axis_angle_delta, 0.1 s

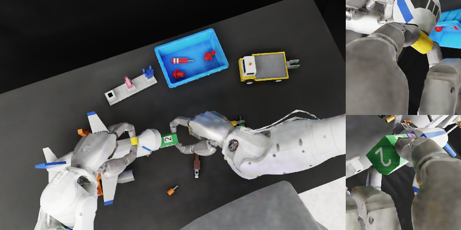R 367 7 91, 6 71 -71, -99 10 2, 29, tips -42 -81 195, -39 -118 196, -19 -80 96, 0 -82 92, 20 -87 81. L 384 116 184, -4 -64 -77, 100 -6 0, 15, tips -39 89 192, -39 113 195, -17 78 100, 1 80 93, 21 83 84. Camera 256 60 998, 19 -7 -98, -35 -94 0

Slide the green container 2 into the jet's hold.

right position: 0.2 0.5 -0.1; rotation: -0.72 -0.05 0.69 0.6; gripper: 0.0; little: 0.0 0.0 0.0
left position: 0.0 0.0 0.0; rotation: 0.77 -0.62 -0.17 0.1; gripper: 1.0; thumb: 0.0 0.0 0.0; index: 0.0 0.0 0.0; middle: 0.0 0.0 0.0
